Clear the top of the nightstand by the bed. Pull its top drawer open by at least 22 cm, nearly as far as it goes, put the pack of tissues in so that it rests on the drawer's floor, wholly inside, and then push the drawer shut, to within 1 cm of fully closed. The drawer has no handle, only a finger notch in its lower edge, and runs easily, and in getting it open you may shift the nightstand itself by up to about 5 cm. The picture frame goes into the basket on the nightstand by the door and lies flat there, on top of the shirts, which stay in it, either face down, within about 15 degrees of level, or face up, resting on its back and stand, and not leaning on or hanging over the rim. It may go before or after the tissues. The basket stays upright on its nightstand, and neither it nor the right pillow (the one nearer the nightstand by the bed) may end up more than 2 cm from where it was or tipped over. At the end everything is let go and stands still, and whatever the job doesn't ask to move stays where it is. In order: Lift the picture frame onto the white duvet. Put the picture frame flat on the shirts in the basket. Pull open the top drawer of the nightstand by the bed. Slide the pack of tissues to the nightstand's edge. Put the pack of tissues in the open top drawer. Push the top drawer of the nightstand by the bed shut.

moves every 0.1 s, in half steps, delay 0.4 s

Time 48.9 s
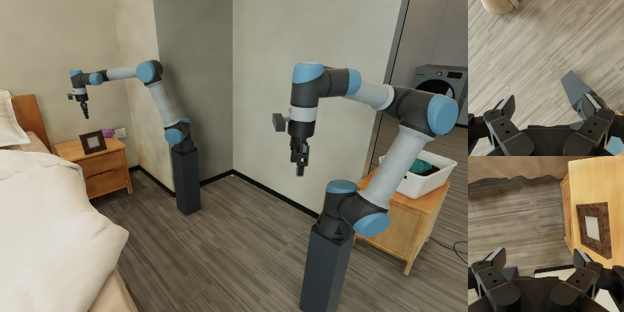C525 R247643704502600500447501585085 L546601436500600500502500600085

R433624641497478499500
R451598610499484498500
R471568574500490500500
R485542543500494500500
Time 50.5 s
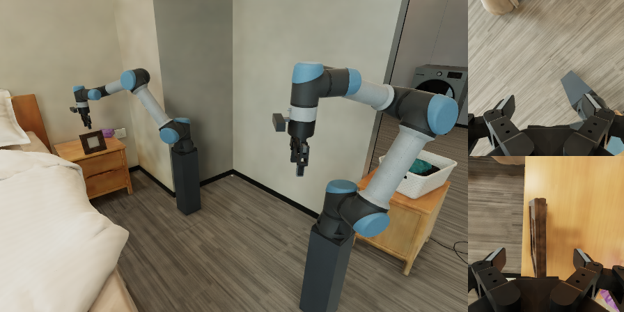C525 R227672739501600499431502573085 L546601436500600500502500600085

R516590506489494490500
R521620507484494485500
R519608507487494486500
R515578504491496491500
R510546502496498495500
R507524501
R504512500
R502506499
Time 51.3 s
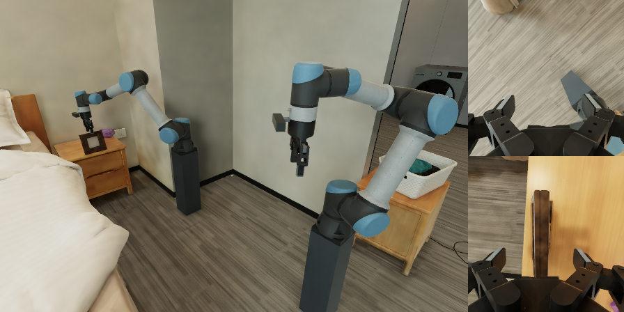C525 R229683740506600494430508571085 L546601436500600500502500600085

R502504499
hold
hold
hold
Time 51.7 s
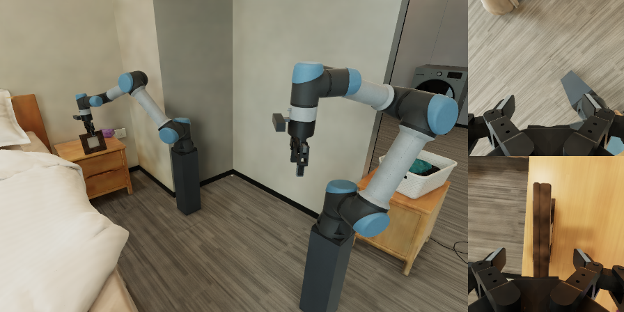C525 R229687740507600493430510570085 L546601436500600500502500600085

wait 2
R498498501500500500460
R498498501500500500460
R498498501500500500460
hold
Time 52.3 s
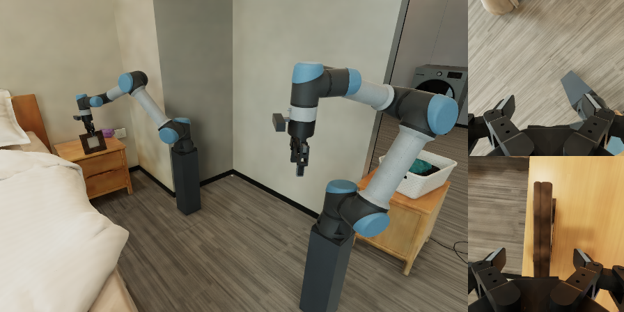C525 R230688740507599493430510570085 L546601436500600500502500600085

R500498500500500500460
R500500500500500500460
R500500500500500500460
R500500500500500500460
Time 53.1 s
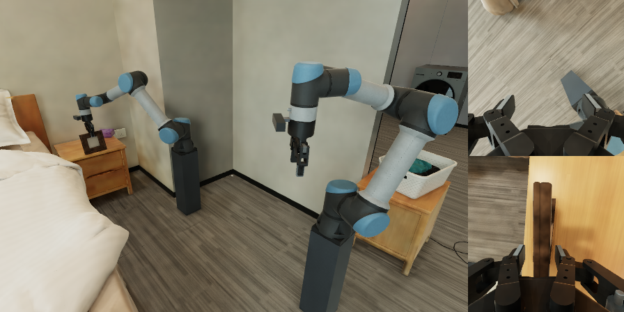C525 R230688740507599493430510570033 L546601436500600500502500600085

R500500500500500500484
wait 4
R500492500
R500484500
R500476500
R500468500
R498470501
R498474501
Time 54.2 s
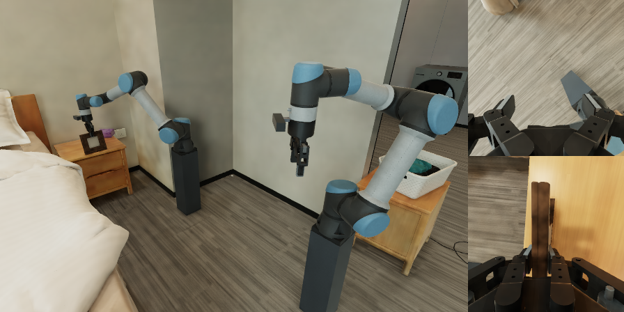C525 R230688740507599493430510570016 L546601436500600500502500600085

R498480501
R498484501
R498486501
R498488501
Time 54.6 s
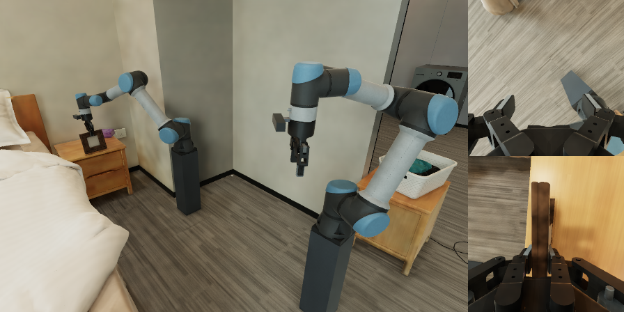C525 R230686740508599493430511570016 L546601436500600500502500600085

R498490501
R500494500
hold
hold
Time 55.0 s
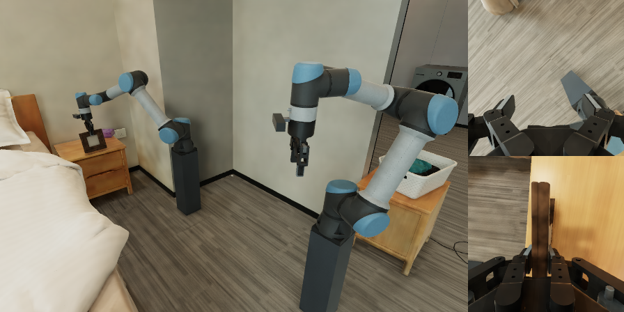C525 R230685740508599493430511570016 L546601436500600500502500600085

hold
R500504500
R500504500
R500504500
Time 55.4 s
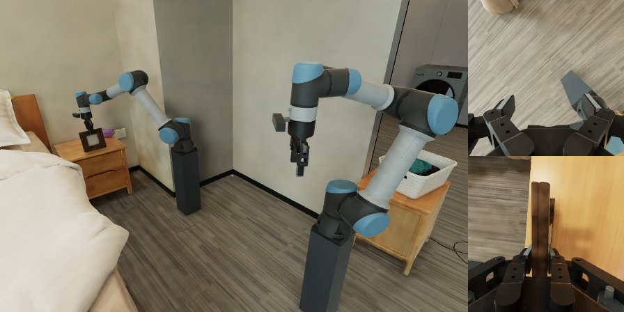C525 R229683740507599493430510570016 L546601436500600500502500600085

R500504500
R500504500
R500504500
R502496486500496500490
R509472449504486505490
R523434391510470511490
R545390325516452519490
R576350261523434529490
R568372296518444524490
R602352264524434531490
R582390325518452523490
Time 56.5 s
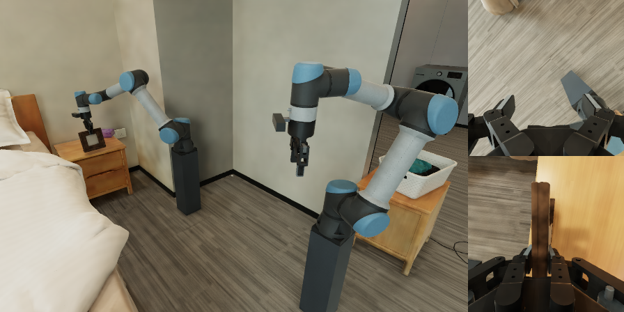C525 R231680735506600495426508567016 L546601436500600500502500600085

R624370292521438530490
R600402343516452523490
R647382307519438531490
R618410354514452524490
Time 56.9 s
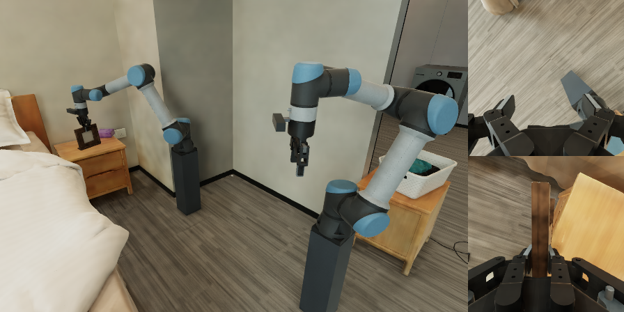C525 R239664709496600503412495547016 L546601436500600500502500600085

R665394327517440532490
R631420370514454524490
R674410354517444532490
R706408352518436538490
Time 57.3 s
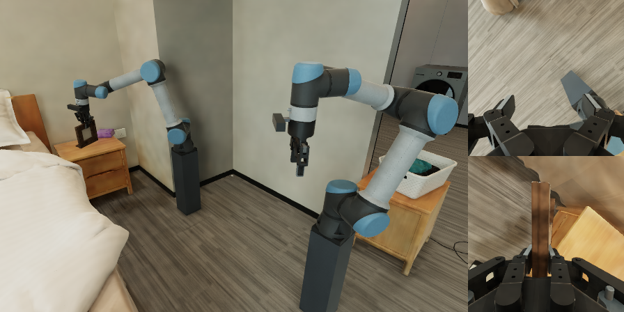C525 R252651687484598508405482525016 L546601436500600500502500600085

R673428381515448531490
R690430388514444533490
R686442408514448533490
R676450422512452530490
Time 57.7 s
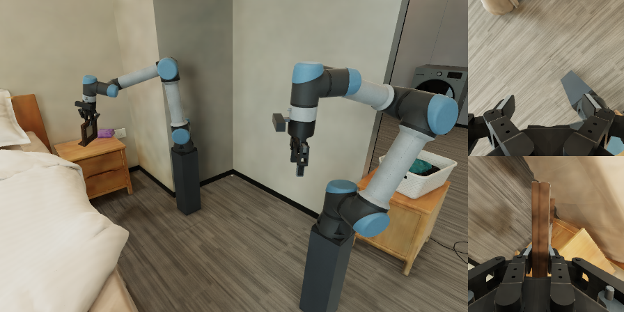C525 R270640669471595510404470502016 L546601436500600500502500600085

R646462443510460526490
R600476463506474517490
R561486479503484512490
R532492489501492506490
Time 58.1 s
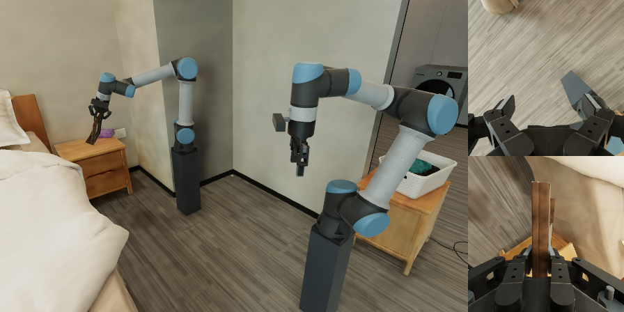C525 R292632655456590507412458478016 L546601436500600500502500600085

R515494495
R508496498
R504496498
R504498498
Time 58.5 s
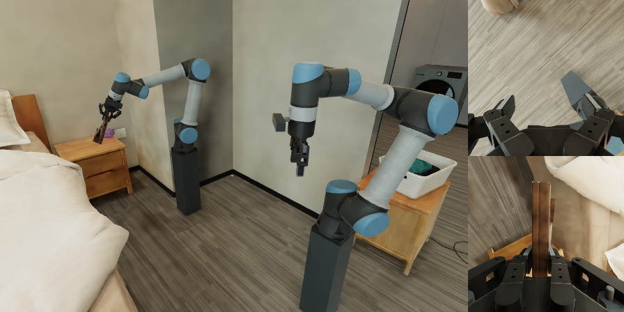C525 R306628649448586503419453465016 L546601436500600500502500600085

hold
hold
hold
hold
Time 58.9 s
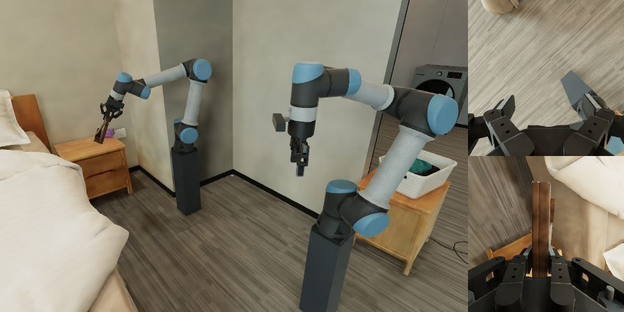C525 R307628649447585503420452465016 L546601436500600500502500600085

hold
R495498494500498500490
R490494474497494504490
R478486442495490509490
R468478398492482515490
R462470352487474519490
R461464304482466527490
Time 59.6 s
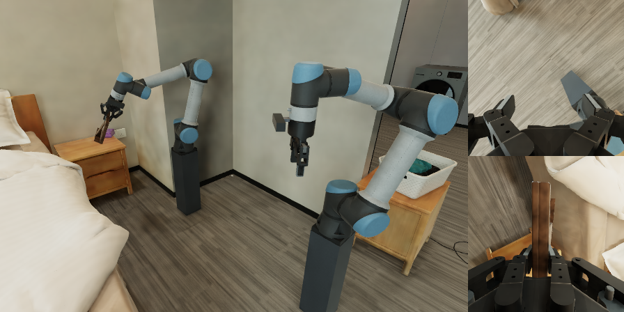C525 R308628649447585502420451464016 L546601436500600500502500600085

R468460258476460529490
R479468299481466525490
R493468268477462527490
R516470235472456529490
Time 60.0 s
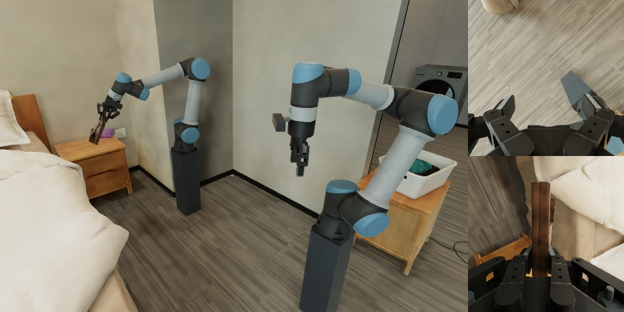C525 R305625638443582496426446461016 L546601436500600500502500600085

R517478283476464523490
R544478241471458527490
R580482210467452527490
R572488263473460522490
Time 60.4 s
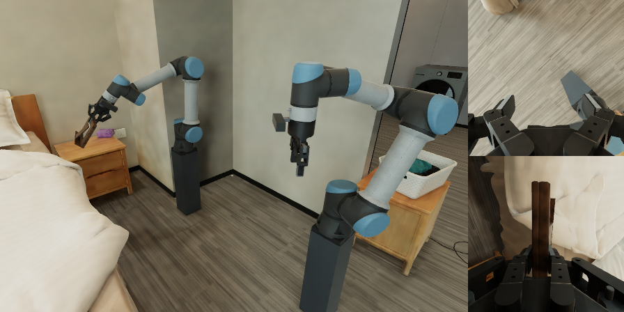C525 R301621612435574480439434456016 L546601436500600500502500600085

R612492231467454525490
R590498301476466518490
R632502268468458520490
R606504324477468516490
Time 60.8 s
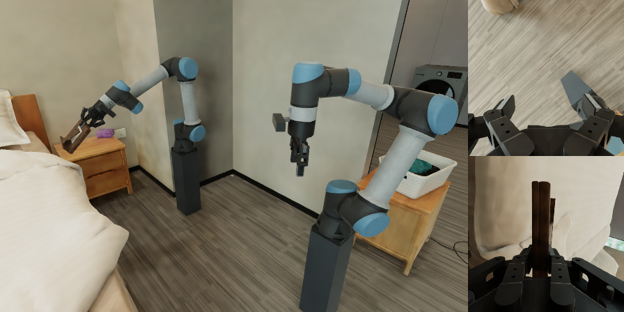C525 R306618582433563460455423455016 L546601436500600500502500600085

R656510289468458517490
R626510342476468514490
R680518311468460516490
R644516357475468512490
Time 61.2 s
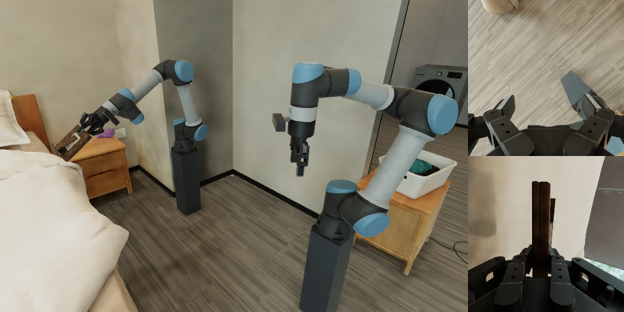C525 R318617554436551443470414458016 L546601436500600500502500600085

R697526334467460514490
R747536325462454514490
R708532360468462511490
R749542362463458511490
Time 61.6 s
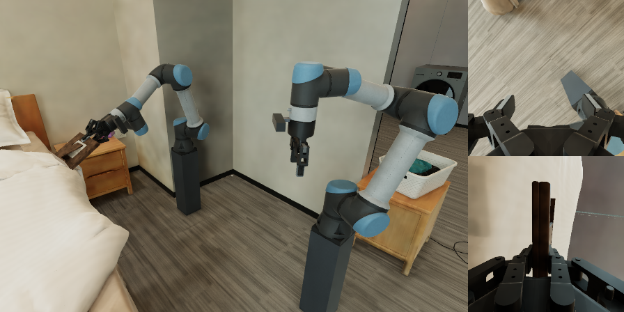C525 R335618532442539428481408465016 L546601436500600500502500600085

R686534406473468509490
R720542409470464508490
R745550419468462507490
R701544438474470506490
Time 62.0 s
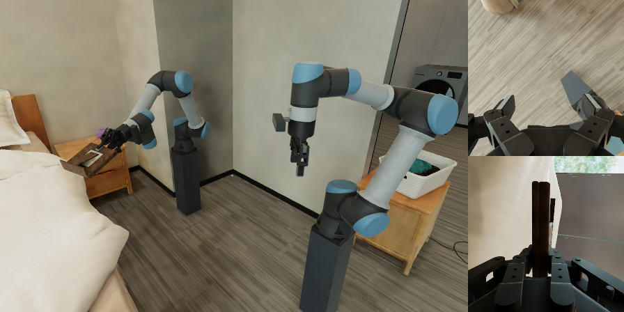C525 R360621513454525415492403476016 L546601436500600500502500600085

R717548449471468505490
R713550464473468504490
R710552474473468504490
R687548483477472502490
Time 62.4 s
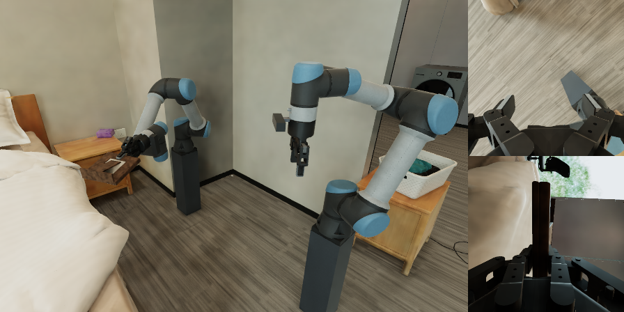C525 R386625501466512407498401488016 L546601436500600500502500600085

R644540490481478502490
R596528496487486502490
R556518497494492501490
R528512498
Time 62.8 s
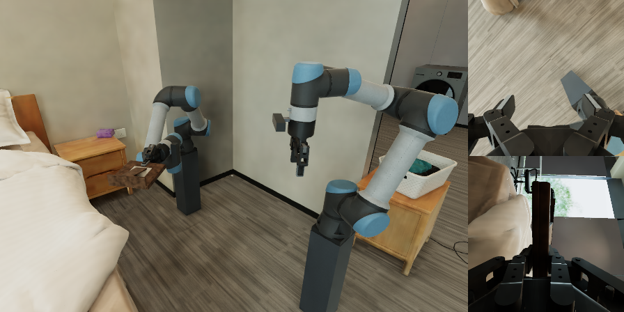C525 R411631496479500402500400500016 L546601436500600500502500600085

R514510498
R505508497
R504506498
R501506497
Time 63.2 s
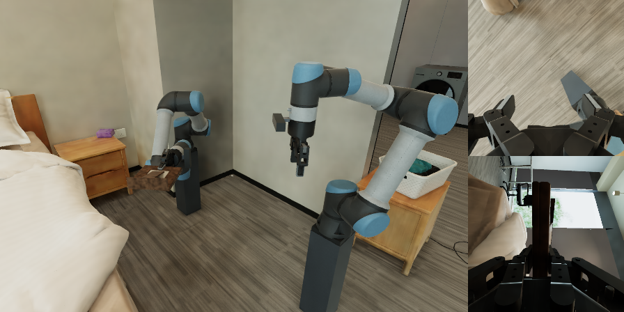C525 R425634496485494401501400506016 L546601436500600500502500600085

R501504497
hold
hold
hold
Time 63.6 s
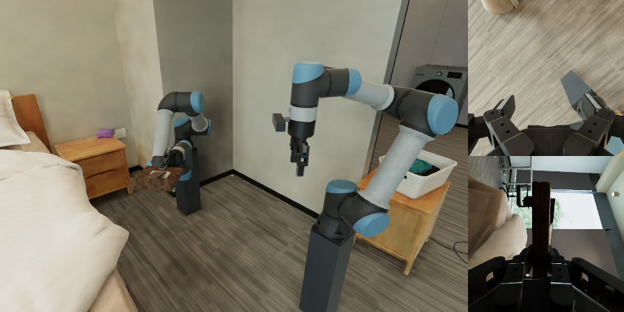C525 R426634496486494401501400506016 L546601436500600500502500600085

hold
L496498500
L487496500500496500500
L469490500500490500500
L448482498500482500500
L423476497500474500500
L399470498500466500500
L376468500500460500500
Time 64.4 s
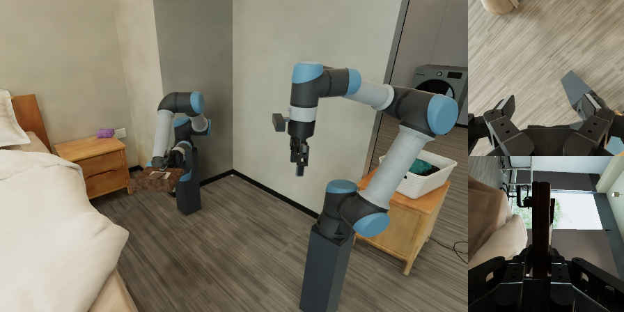C525 R426635496486494401501400506016 L546601436500600500501500600085

L353466504500452500500
L333468509500448500500
L316470515500442500500
L302476522500438500500
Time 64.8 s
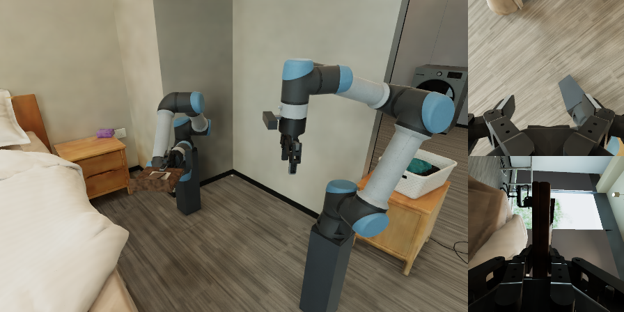C525 R426635495486494401501400506016 L538598436500600501491500600085

L288484531500434500500
L279494538500432500500
L272504548500430500500
L268514558500428500500
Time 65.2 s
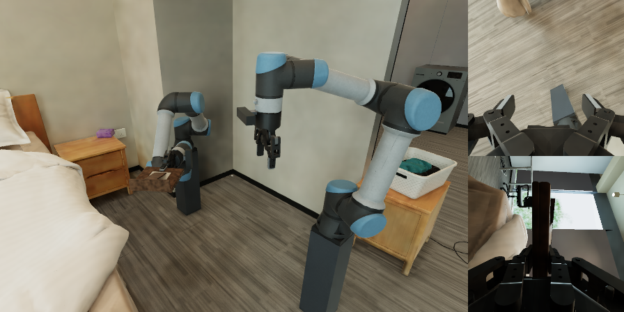C525 R426635495486494401501400506016 L519594436500600501470500596085

L268526567498428501500
L271536577498426501500
L277546585498428501500
L287556592500430500500
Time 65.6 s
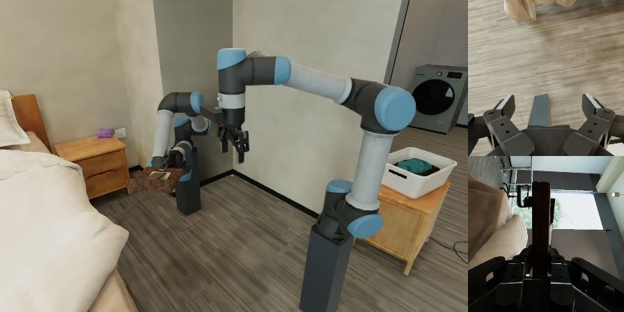C525 R426635495486494401501400506016 L494593440500600500445500583085

L299562595500432500500
L312568598500436500500
L327570597500440500500
L344572595500444500500
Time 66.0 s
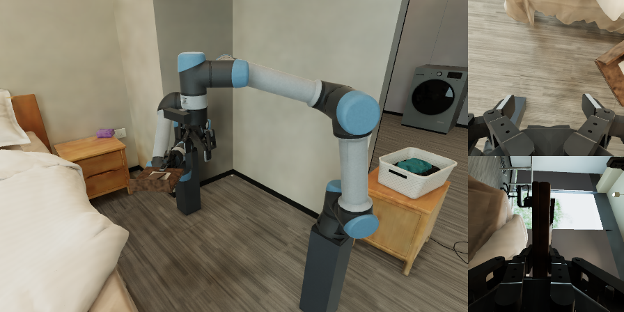C525 R426635496486494401501400506016 L466597449500600500422500563085

L364570590500450500500
L384566582500456500500
L403558571500462500500
L424548559500470500500
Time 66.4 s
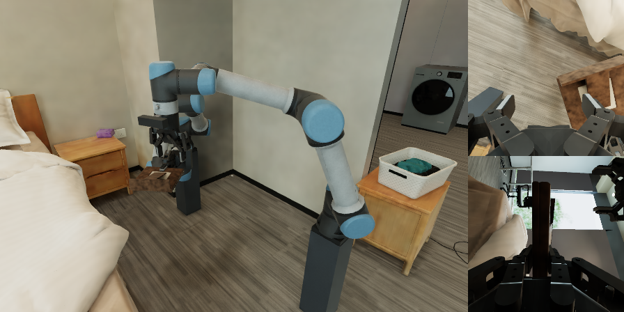C525 R426635496486494401501400506016 L443604460500600500408500540085

L446536544500478500500
L465526528500486500500
L478516519500492500500
L487510511
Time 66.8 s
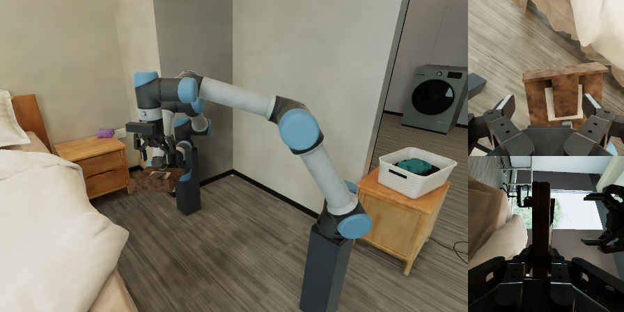C525 R426635496486494401501400506016 L429612469500600500402500521085

L492506506
L495504504
L495504504
L497502504
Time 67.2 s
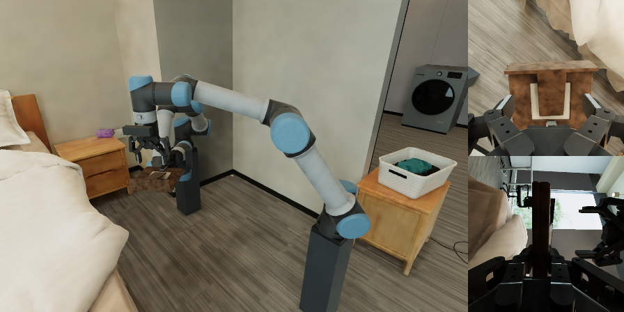C525 R426635496486494401501400506016 L424615473500600500401500514085

hold
hold
hold
hold
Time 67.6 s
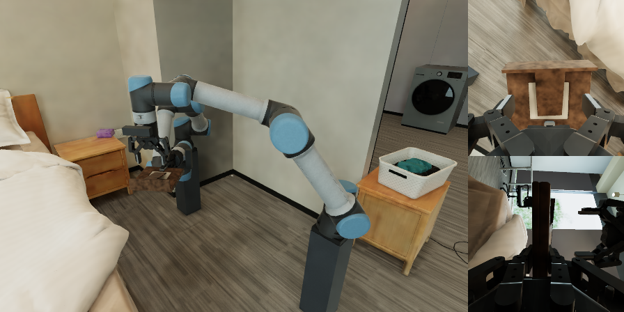C525 R426635496486494401501400506016 L424615474500600500401500513085

hold
L499518498
L496562495
L497604495
L501612493
L505588493
L505556493
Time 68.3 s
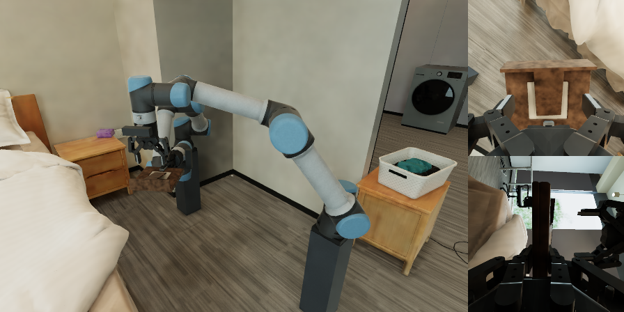C525 R426635496486494401501400506016 L423616474500600500401500513085

L506528495
L506510495
L505500496
L505496496
